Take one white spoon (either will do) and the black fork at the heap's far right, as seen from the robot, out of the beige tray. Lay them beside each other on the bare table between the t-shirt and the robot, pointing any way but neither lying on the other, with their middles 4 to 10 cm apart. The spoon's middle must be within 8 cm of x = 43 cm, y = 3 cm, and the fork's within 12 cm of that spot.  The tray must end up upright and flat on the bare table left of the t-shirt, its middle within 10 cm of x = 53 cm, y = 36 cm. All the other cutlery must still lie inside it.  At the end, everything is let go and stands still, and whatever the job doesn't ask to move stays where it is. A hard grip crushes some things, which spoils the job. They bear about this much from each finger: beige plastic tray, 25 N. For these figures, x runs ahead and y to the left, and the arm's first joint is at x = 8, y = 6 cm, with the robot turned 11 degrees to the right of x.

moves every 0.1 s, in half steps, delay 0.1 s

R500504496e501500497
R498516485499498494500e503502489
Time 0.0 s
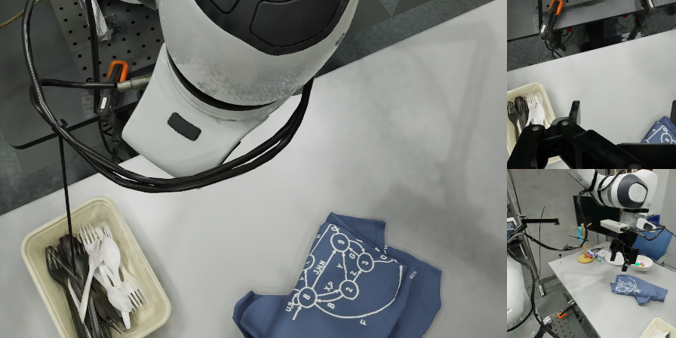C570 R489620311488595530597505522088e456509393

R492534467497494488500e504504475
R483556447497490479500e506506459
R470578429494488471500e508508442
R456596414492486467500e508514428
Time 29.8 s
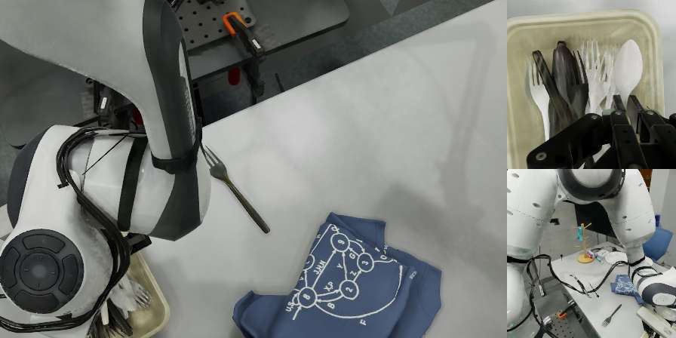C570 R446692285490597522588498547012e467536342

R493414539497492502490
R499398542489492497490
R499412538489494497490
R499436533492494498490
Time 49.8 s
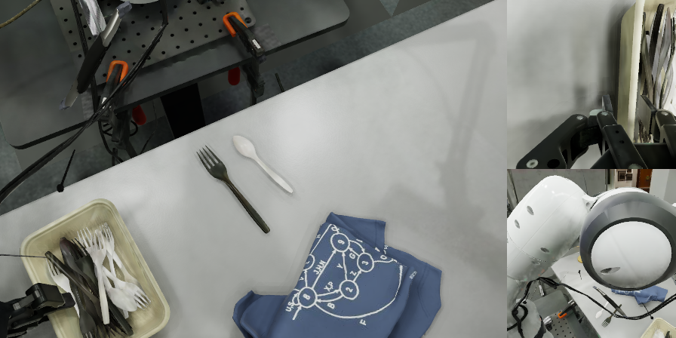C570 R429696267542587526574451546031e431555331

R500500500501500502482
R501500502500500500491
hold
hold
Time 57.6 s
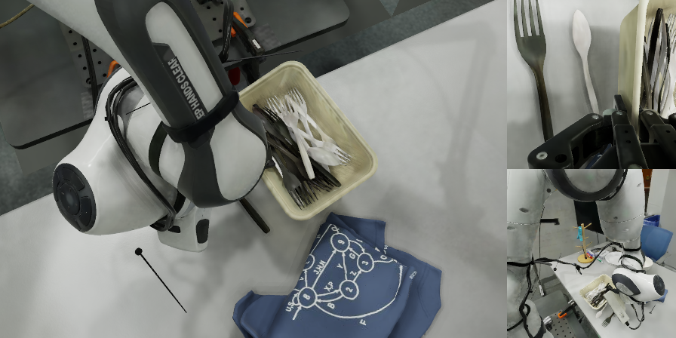C570 R506684319555575538561433543010e454530346

R563502512496502509500
R567504512496504509500
R579504512495504508500
R561506508495504508500
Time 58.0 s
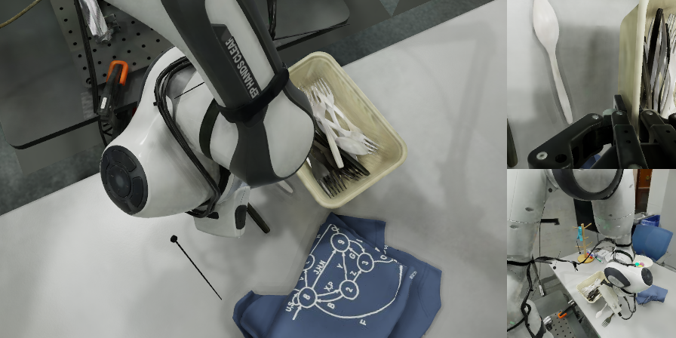C570 R517684323554575537562434544010e459530347

R567508507498502508500
R571512507498504508500
R585514506497504506500
R598516505497504506500
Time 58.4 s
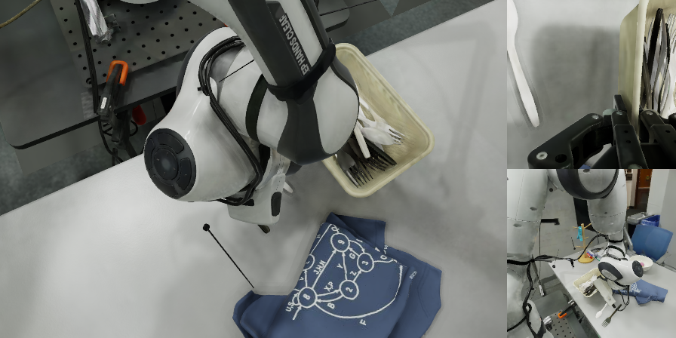C570 R526683327553576537562435545010e463530348

R606518503497504506500
R608522502499504505500
R608526502499504505500
R606530503498504504500
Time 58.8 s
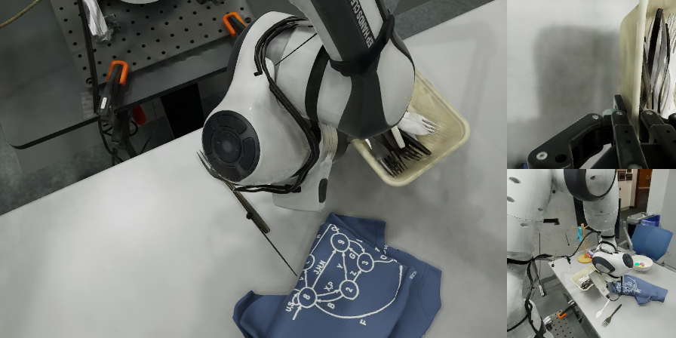C570 R540683330551578537562437546010e469531348

R598532500498506504500
R595540507497506506500
R589546510496506509500
R583548511494506510500
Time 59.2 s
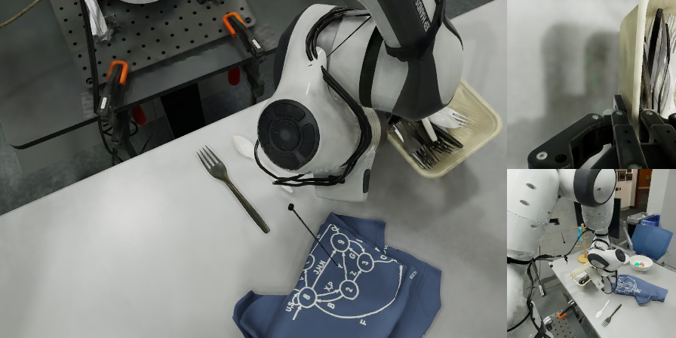C570 R552685334550579537563438547010e475534346

R565542504495506508500
R555542503495508508500
R545540497494508506500
R540538497494508506500
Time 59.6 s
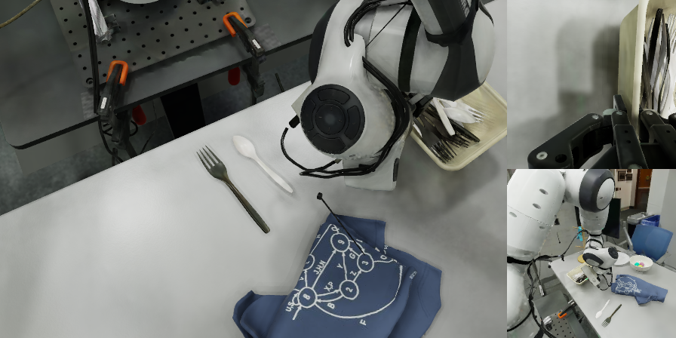C570 R560689338547581536565441548010e481538345

R537536497496506505500
R536532498497506506500
R534530494497506506500
R531530493496506505500
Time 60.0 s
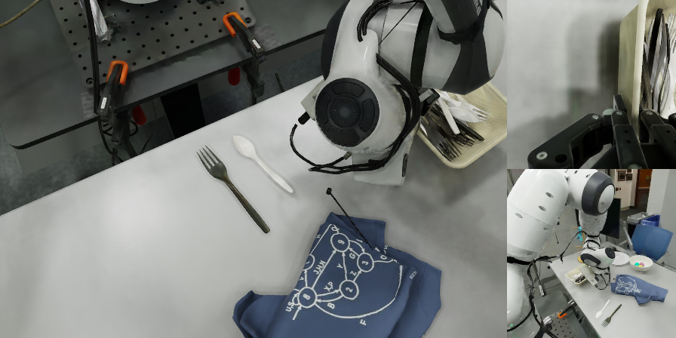C570 R564692339546582535566442549010e484541345

R528530493494506506500
R526530494494506506500
R524528493496506505500
R522524490498506504500
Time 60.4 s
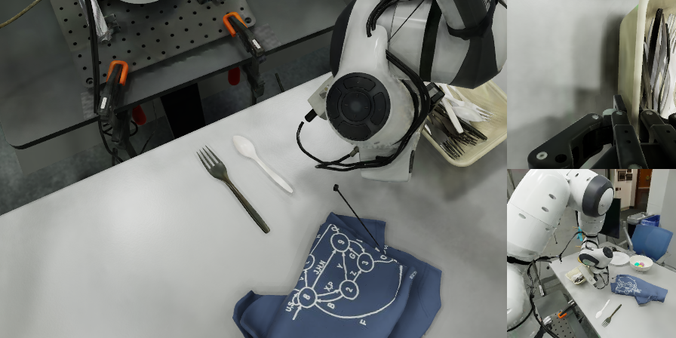C570 R566693341545583534566444550010e486542345

R518520487498508504500
R517518485498508504500
R514518485498506504500
R515518486498506504500
